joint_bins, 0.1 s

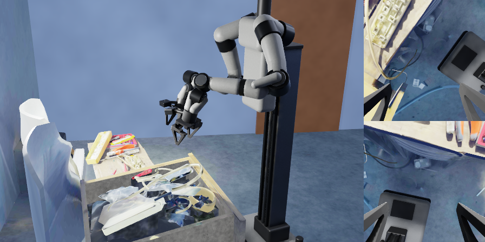R joints 25 14 -13 -139 1 86 2, 407 -127 125, 41 8 -91, 20 -98 1, 89. L joints -20 46 -39 -121 8 72 -34, 461 137 167, 15 -21 -96, -82 -57 0, 89. Torso joints 720. Base. Camera 1065 1623 831, -35 -87 -34, -93 37 0

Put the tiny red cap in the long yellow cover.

128 128 128 128 128 128 128 253 128 128 128 128 128 128 128 253 128 132 128 128
